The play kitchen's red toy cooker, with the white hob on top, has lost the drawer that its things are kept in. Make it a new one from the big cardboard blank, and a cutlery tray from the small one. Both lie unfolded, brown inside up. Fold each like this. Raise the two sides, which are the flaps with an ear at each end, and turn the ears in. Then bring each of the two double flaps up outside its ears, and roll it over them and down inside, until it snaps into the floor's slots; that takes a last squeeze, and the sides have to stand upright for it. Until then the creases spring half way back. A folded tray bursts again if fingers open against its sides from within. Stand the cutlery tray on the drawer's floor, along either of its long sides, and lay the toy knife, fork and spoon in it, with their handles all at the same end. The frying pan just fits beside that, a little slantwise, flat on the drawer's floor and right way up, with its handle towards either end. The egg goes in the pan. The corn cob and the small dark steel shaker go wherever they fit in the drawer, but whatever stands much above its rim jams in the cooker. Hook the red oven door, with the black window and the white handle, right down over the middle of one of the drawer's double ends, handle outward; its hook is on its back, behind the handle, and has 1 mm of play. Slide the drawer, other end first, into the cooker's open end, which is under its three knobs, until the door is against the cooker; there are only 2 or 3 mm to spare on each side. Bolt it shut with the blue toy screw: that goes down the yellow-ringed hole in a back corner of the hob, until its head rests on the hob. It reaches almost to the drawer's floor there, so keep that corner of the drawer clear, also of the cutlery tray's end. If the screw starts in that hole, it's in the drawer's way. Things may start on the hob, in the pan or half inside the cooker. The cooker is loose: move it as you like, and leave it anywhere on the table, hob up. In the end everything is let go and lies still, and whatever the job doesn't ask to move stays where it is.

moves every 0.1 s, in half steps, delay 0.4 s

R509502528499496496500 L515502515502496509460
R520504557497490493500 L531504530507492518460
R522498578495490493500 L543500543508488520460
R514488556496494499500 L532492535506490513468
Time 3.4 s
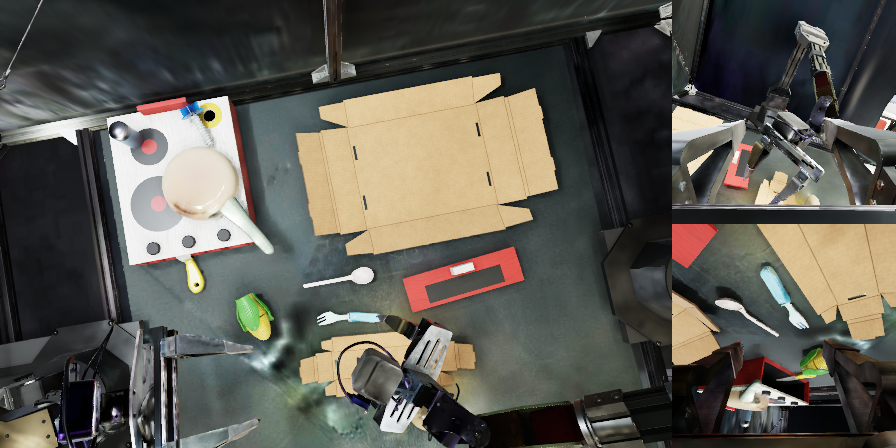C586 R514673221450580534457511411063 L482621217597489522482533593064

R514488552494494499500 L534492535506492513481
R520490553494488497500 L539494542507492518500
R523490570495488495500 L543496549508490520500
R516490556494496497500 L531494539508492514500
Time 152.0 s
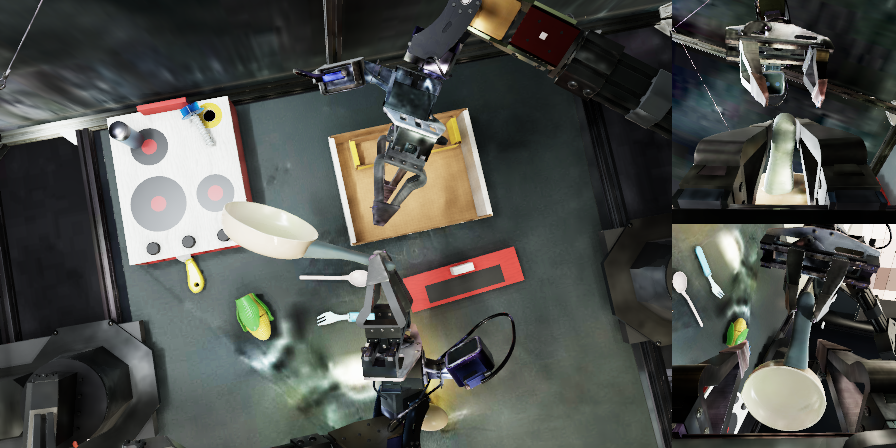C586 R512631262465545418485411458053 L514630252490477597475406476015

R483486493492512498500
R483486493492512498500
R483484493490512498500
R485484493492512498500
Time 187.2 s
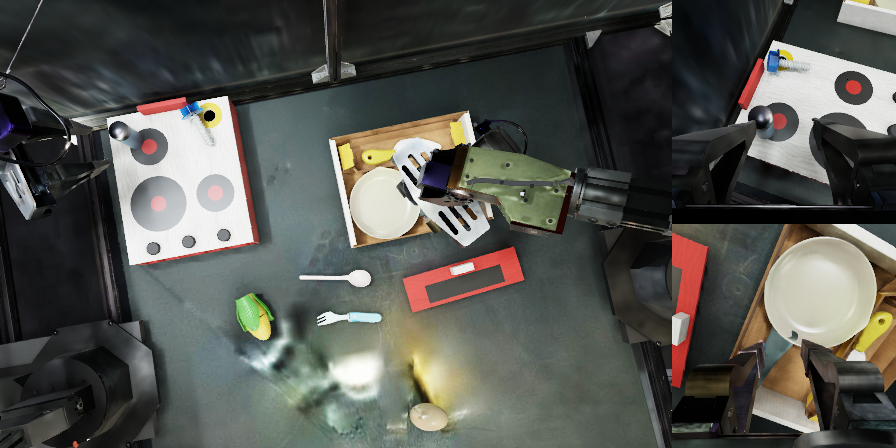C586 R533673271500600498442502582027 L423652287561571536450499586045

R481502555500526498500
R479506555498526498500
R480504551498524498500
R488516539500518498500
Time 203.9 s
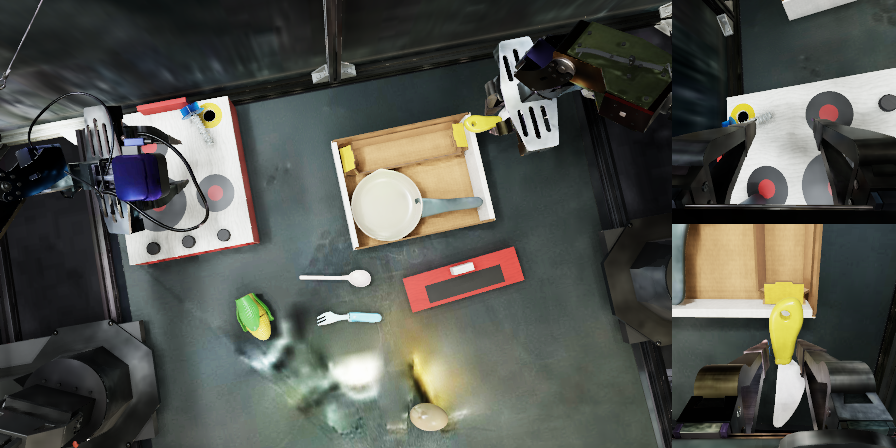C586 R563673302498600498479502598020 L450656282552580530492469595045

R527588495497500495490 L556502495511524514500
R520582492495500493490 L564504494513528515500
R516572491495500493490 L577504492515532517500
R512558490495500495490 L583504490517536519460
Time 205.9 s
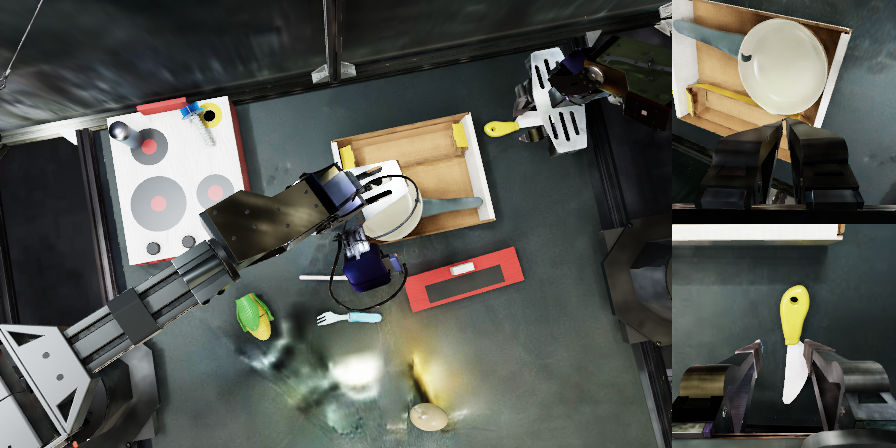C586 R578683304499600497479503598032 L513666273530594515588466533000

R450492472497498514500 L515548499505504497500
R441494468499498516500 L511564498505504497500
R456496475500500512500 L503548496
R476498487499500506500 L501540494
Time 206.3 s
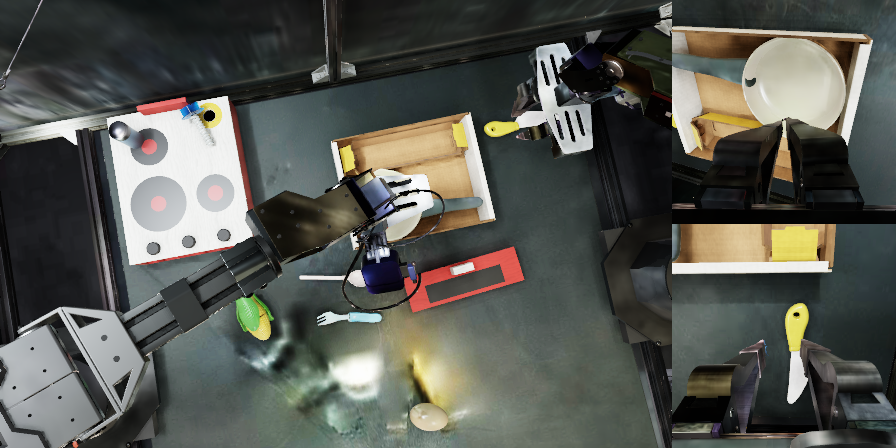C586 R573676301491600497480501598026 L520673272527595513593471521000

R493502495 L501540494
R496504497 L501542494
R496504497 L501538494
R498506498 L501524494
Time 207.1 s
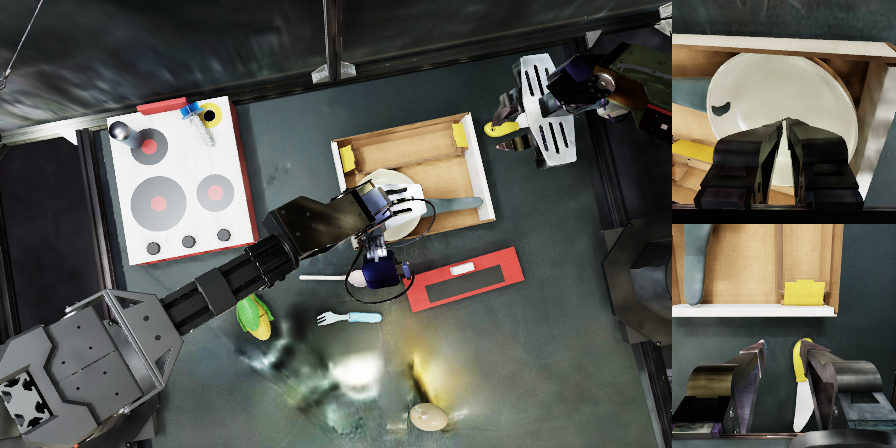C586 R564674297483598496479500598026 L522691273528595514593469520000

L481530484496502509500
L479534482496502511500
L477536481494502511500
L474542479493502513500
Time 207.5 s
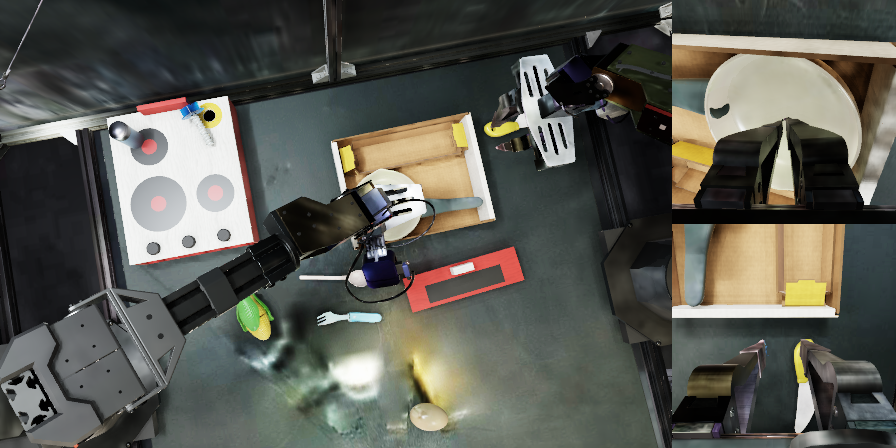C586 R564675297483598496479500598026 L522691273529594515593468519000

L470546478493502515500
L470546476493502515500
L470546476493502515500
L470546478491502515500
L470546478491502515500
L470546478491502515500
L470546476491502515500
L470546476493502515500
L470546476491500515500
L470546478491502515500
R471500492 L470546478493502515500
R441502487 L470546476493502515500
R446502485 L470546478491502515500
R442508485 L470546478491500515500
R435510488 L470546478491500515500
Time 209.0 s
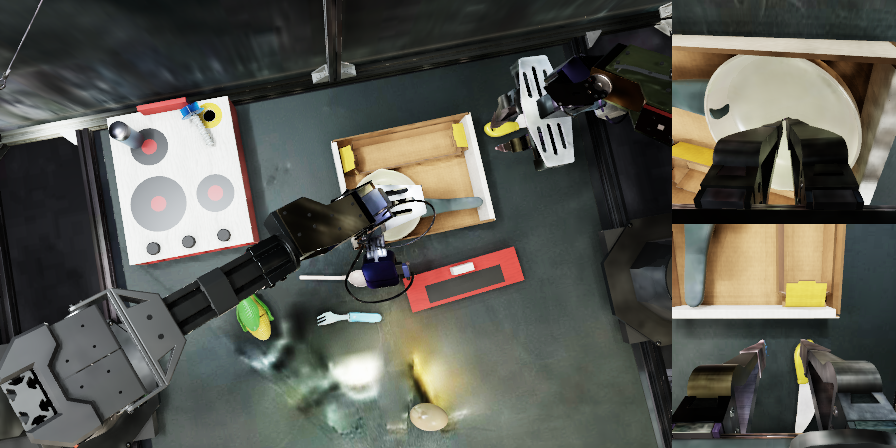C586 R564675297483598496480501598026 L522691273529595515593469519000

R447510488 L470546476491502515500
R460532488 L470546476493502515500
R469550494 L470546476493502515500
R476544497 L470546478491502515500
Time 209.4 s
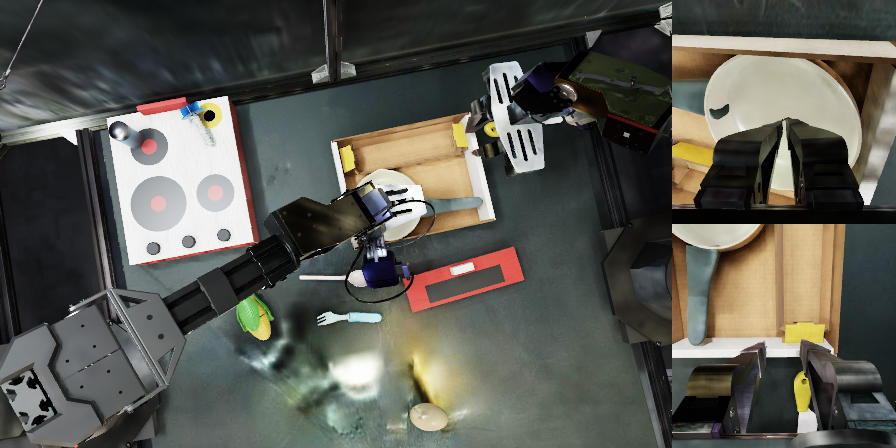C586 R553676295483598496480501598026 L522691273529595515593469518000

R488538498 L470546478491500515500
R496538499 L470546478491500515500
R502530500 L470546476491502515500
R505528497 L470546476491502515500
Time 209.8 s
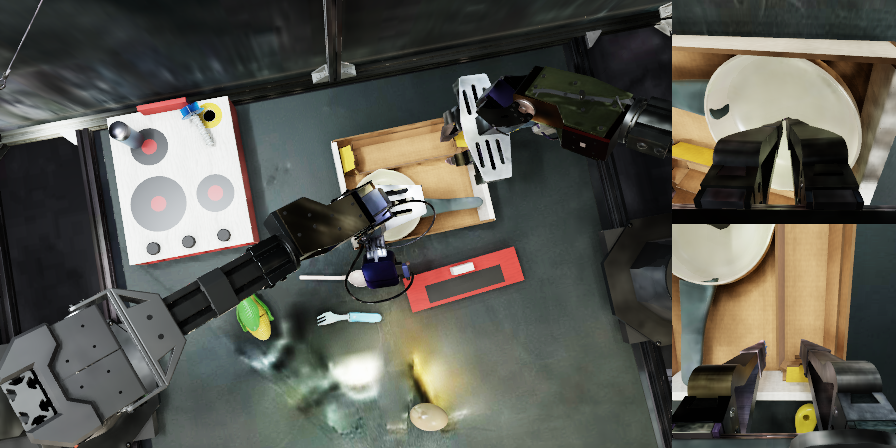C586 R546682293483599496479501598026 L522691273529595515593469518000

R509530496 L470546476493502515500
R509524496 L470546476491500515500
R509516496500498498487 L470546478491502515500
R509510496500498498487 L470546478491502515500
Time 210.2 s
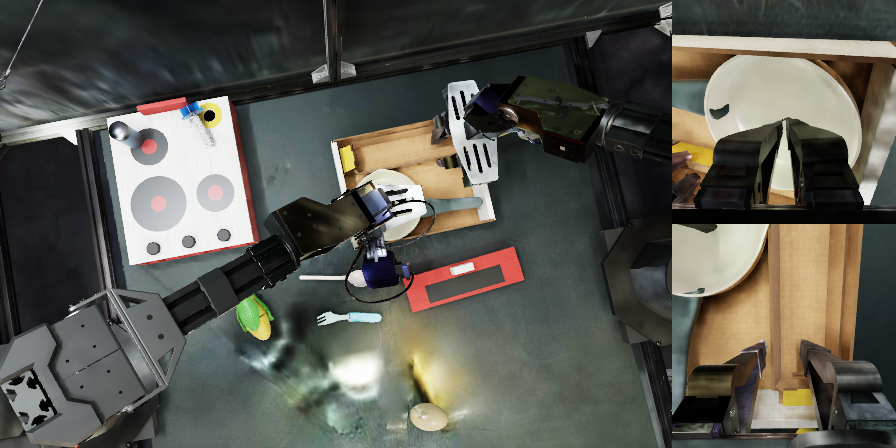C586 R544688293482598496480500598026 L522691273529595515593469518000

R509508494500498498481 L470546476491500515500
R509506498500500498486 L470546476491500515500
R510504502 L470546476493502515500
R510504502 L470546476493502515500
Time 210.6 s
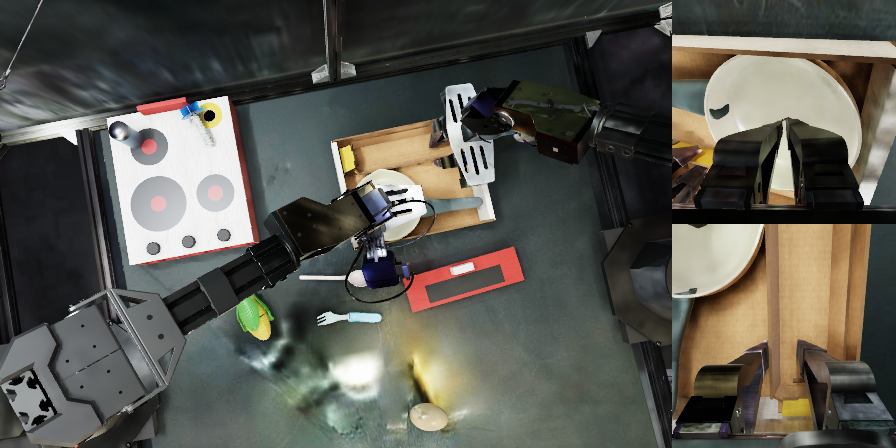C586 R544691293482598497480500598017 L522691273529595515593469518000

R510504502 L470546478491500515500
R508504502 L470546478491500515500
R510504502 L470546478491500515500
R510504502 L470546476491502515500
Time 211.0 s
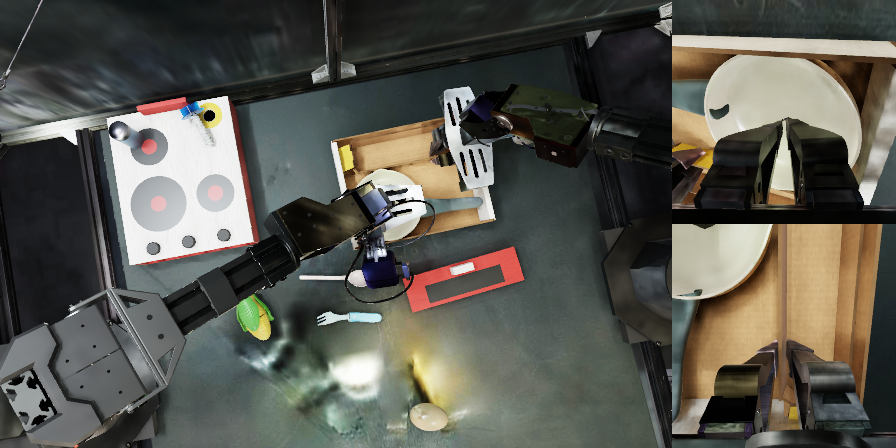C586 R543691292483598497479500598003 L522691273529595515593469518000

R516504503 L470546476491502515500
R522502504 L470546476491500515500
R525502507 L470546476491500515500
R529500510 L470546476491502515500
R527500509 L470546478491500515500
R528500512 L470546476491500515500
R532500512 L472546476491502515500
R530500514 L470546476491502515500
R528502514 L470548478491500515500
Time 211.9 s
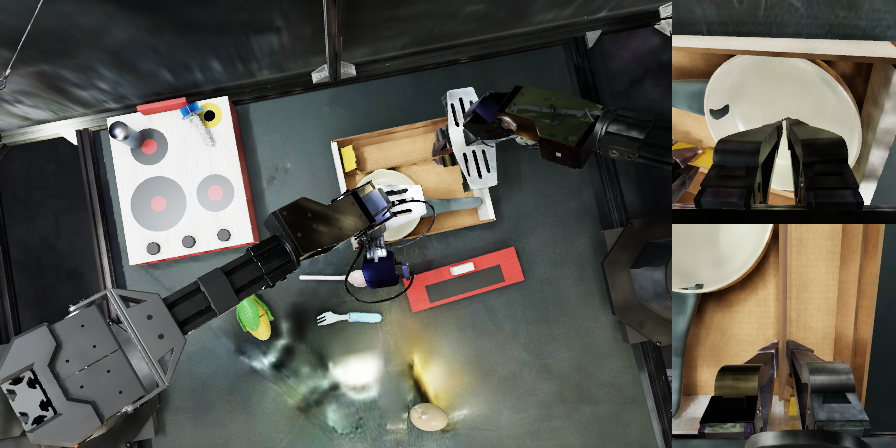C586 R544691292482598497479499598003 L522691273529595515593469518000

R526502513 L470548476491500515500
R526502513 L470546476493502515500
R526502513 L470548476493502515500
R524502513 L470548478491500515500
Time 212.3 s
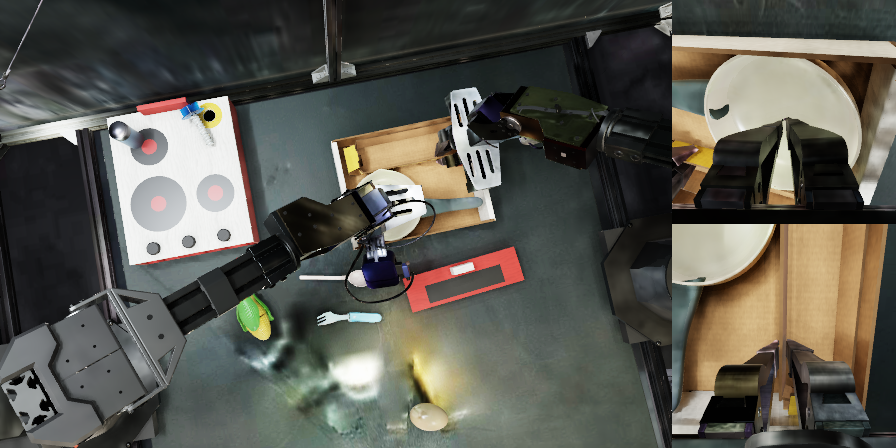C586 R545691292482598497478499597003 L522691273529595515593469518000

R524502513 L470548478491500515500
R524502513 L470546478491500515500
R524502513 L470548476491502515500
R524502513 L472546476493502513500
R526502515 L470548476491500515500
R524502513 L470546478491500515500
R524502513 L470548478491500515500
R526502515 L470548478491500515500
R524502513 L470548476491502515500
R513502507 L470548476491502515500
R500500502 L470548476493500515500
R500500502499504496515 L470548476491500515500
R500500502498502498515 L470548478491500515500
R500488502498502500511 L470548478491502515500
R497474506 L470548478491502515500
R495452507500502500509 L472546476491500513500
R495432507500502500509 L470548476491500515500
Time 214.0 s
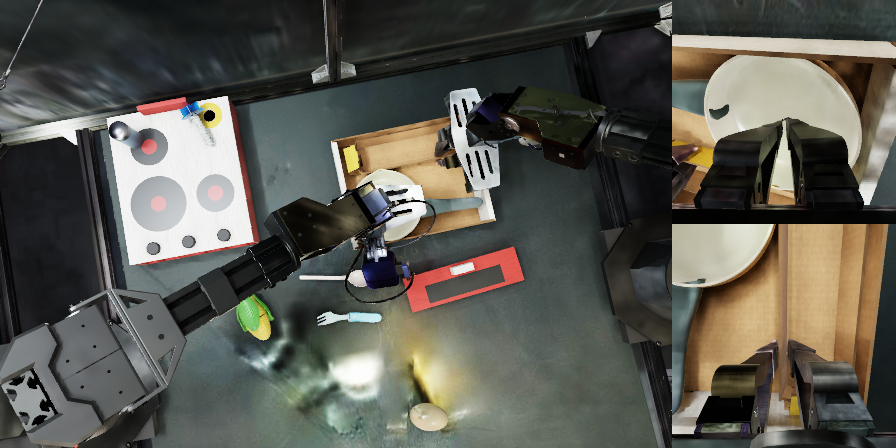C586 R545691292483598497479499598010 L522691273529595515593469518000

R488428518502500502540 L470548476491502515500
R487434526501500504540 L470548476493502515500
R488454540501502504527 L470548476491502515500
R489470549502500502508 L470548478491500515500
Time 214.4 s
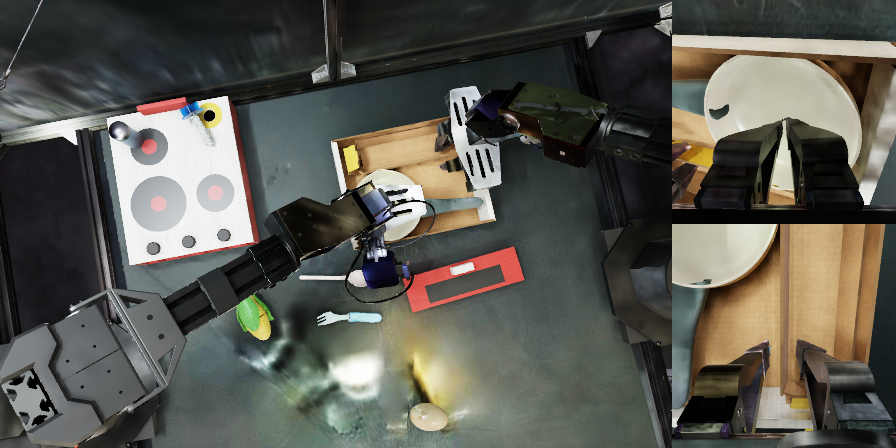C586 R545688292484599495479501598021 L522691273529595515593469518000

R491482537 L470548478491500515500
R494500521 L472546476493502513500
R494510511 L472546476493502513500
R495518505 L470546478493502515500
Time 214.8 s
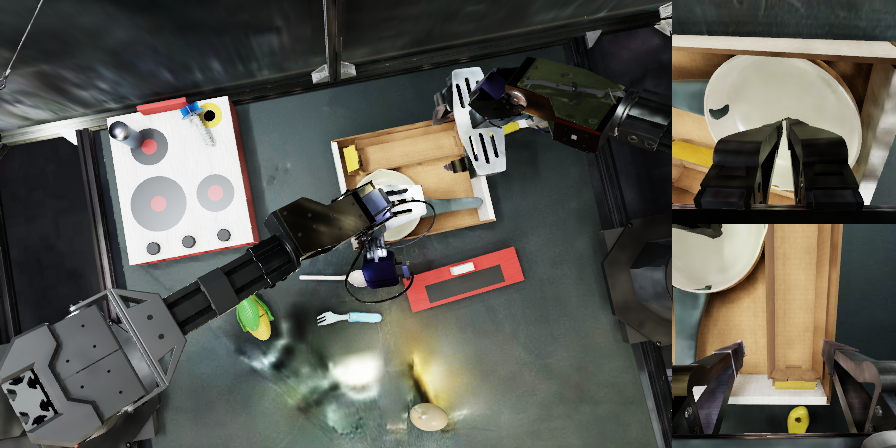C586 R544679296484599496479501598063 L522691273529595515593469518000

R498520502 L470546478493502515500
R498520500 L470548478491500515500
R501518496 L470548476491500515500
R504514491 L470546478493502513500
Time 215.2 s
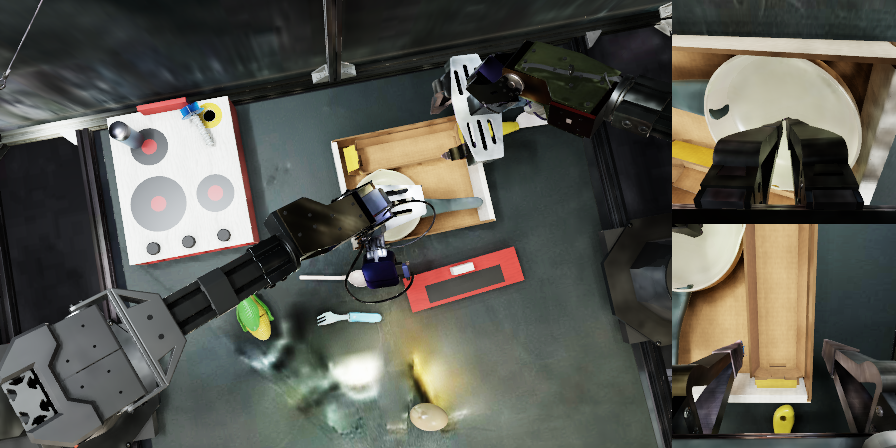C586 R543680299484599496480501598063 L522691273529595515593469518000

R505510487 L470548478493502515500
R503506482 L470546478493502515500
R501502482 L470548478491500515500
R501500486 L470548476491500515500
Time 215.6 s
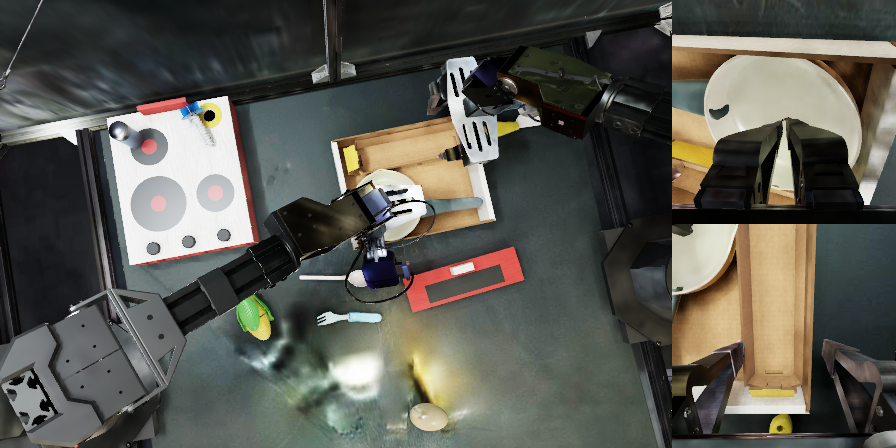C586 R543683300483599496480500598063 L522691273529595515593469518000

R498496489 L470546478493502513500
R497492493 L470548478493502515500
R497492493 L470546478493502515500
R497492493 L470548478491500515500
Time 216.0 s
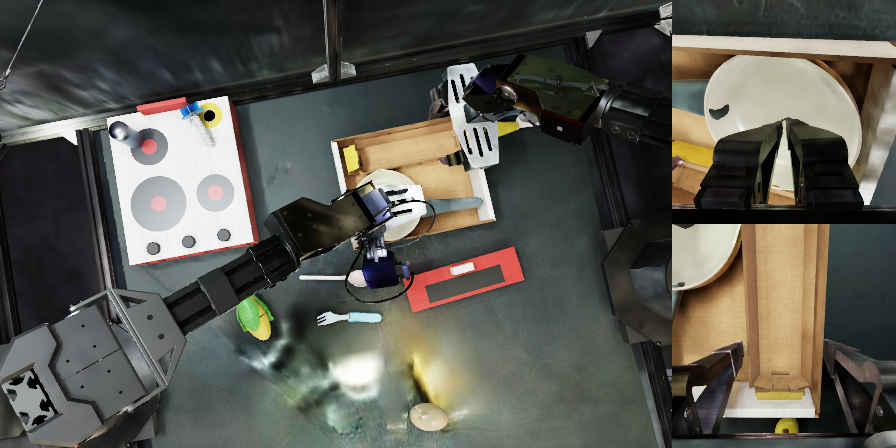C586 R544686298484599496479501598063 L522691273529595515593469518000

R497492493 L470548476491500515500
R499492496 L470546478493502513500
R497492495 L470548478491500513500
R496494497 L470546478491500513500
R498498498 L470546478493502515500
R498498498 L472546476493502515500
R498498498 L470548476491502515500
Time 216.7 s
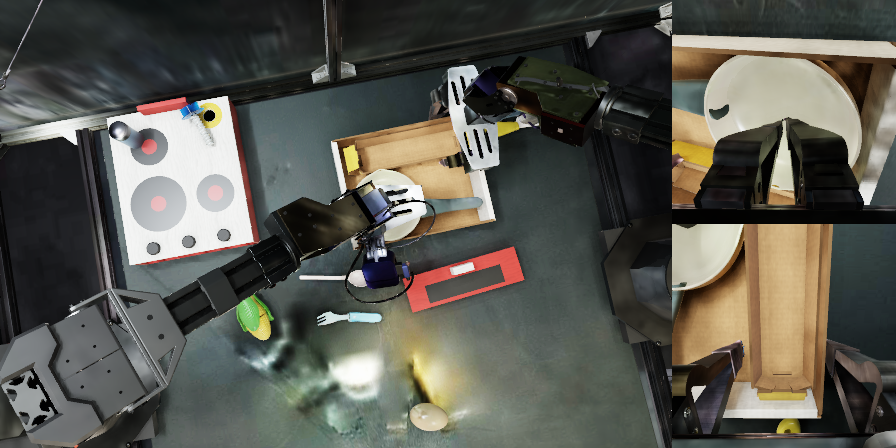C586 R544685298484599496479501598064 L522691273529595515593469518000

L470548476491500513500
L470548478491500515500
L472546476493502515500
L470546478493502513500
L470548478491500513500
L470546478491500513500
L470546478493502515500
L472546476493502515500
L470548476493502515500
L470548476491500513500
R500510500 L470548476491500515500
R500522500 L470546478491500513500
R500534502 L470548478491500513500
R502540500 L470546478493502515500
R504540501 L472546476493502515500
R507538503 L470548476491502513500
R509538504 L470548476491500513500
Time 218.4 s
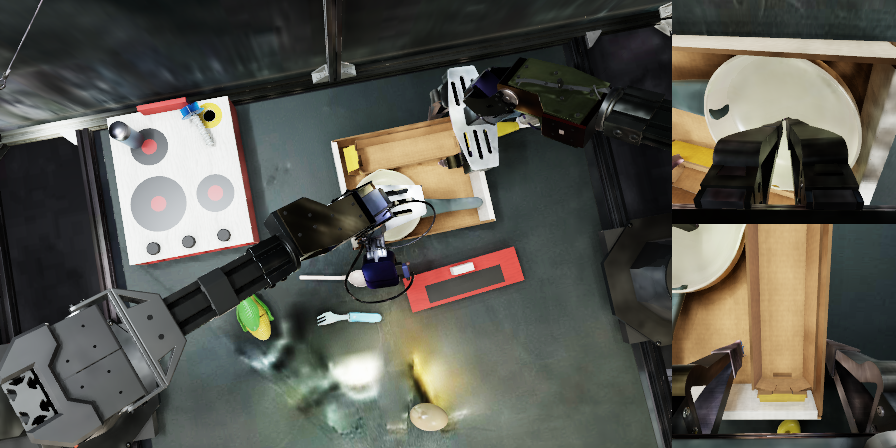C586 R543686298483598497479500598064 L522691273529595515593469518000

R511536504 L470546478491500515500
R511534506 L470546476493502515500
R513532509 L470548478493500515500
R512528511499502496488 L470548478491500515500
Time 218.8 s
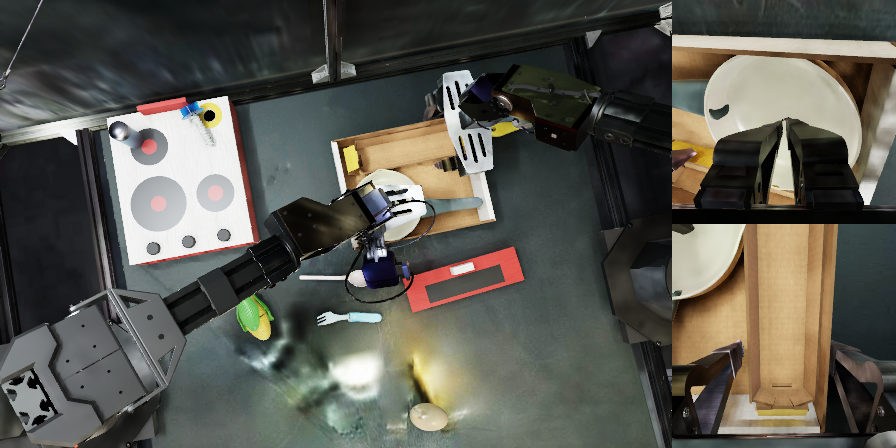C586 R542689297482598497479499598065 L522691273529595515593469518000

R511524514498502498488 L470548476491502515500
R512522512497502495485 L470546478491502513500
R512522512497502495489 L472546478493502513500
R513522509497502495492 L470548476493500515500
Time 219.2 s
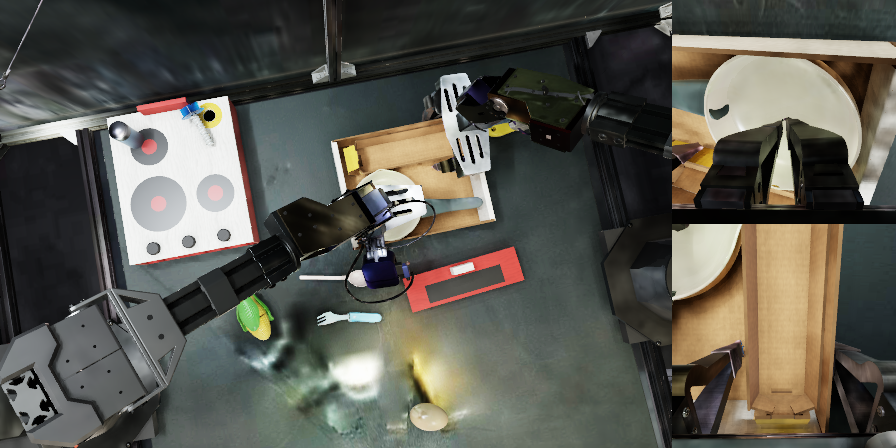C586 R542691298481598497479499598063 L522691273529595515593469518000

R511522508497502495494 L470548476493500515500
R511522508497502495494 L470548478491500513500
R513522507497502495495 L470548478491502513500
R513522509497502495505 L470548478491502513500
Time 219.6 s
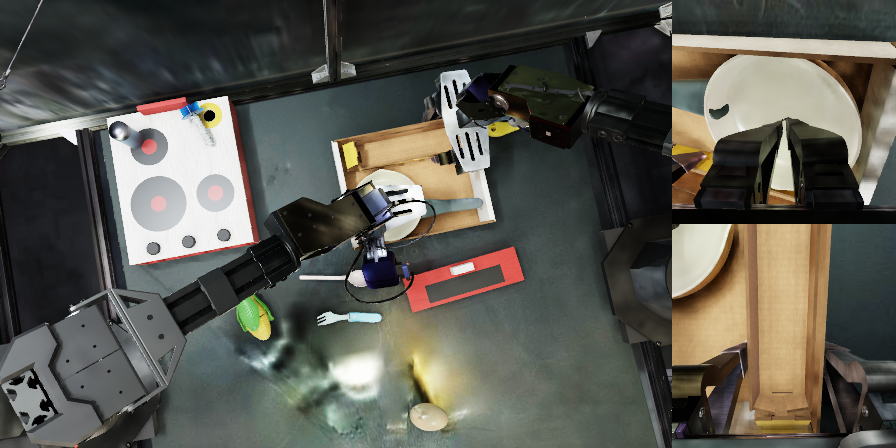C586 R542691299481598498479498598051 L522691273529595515593469518000

R513522507497502495500 L470548476491502515500
R511520506 L470548478493500515500
R511520506 L472546478493500513500
R511522506 L470546476493502513500
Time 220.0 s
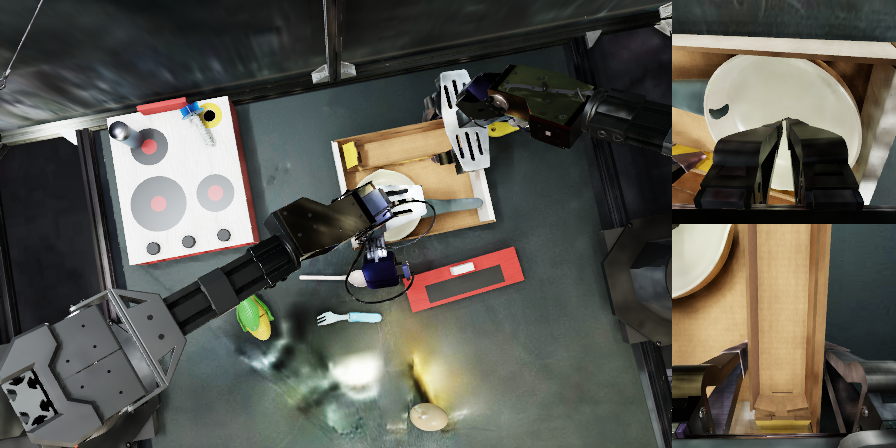C586 R542691299481598497479498598051 L522691273529595515593469518000

R511522506 L470548478493502515500
R511522506 L470546478493500513500
R511520506 L470548478493502515500
R511520506 L484522489497500507500
R511520506 L498498500500500500500
R511520506 L496462499498500508500
R511520506 L493432497497502516500
R511520506 L479418522496500522500
R511520506 L468418549495500524500
R511520506 L457440567495500524500
R511520506 L450464572498500522500
